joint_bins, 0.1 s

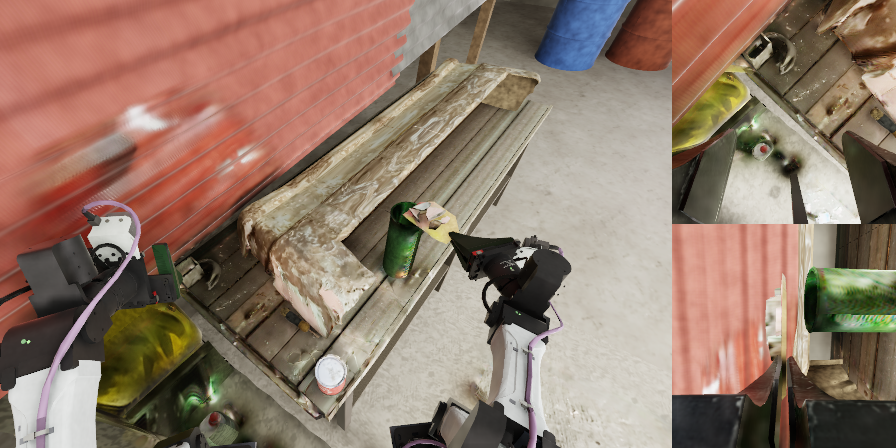R joints -38 62 37 17 -47 81, 332 -321 279, 98 17 -10, -9 -6 -99, 4. L joints 15 58 74 -51 13 9, 275 291 309, 84 0 -55, 0 -100 -1, 87. Camera -72 -33 823, 65 -5 -76, -9 -100 -2

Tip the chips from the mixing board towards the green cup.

131 129 138 110 133 120 0 128 128 128 128 128 128 255
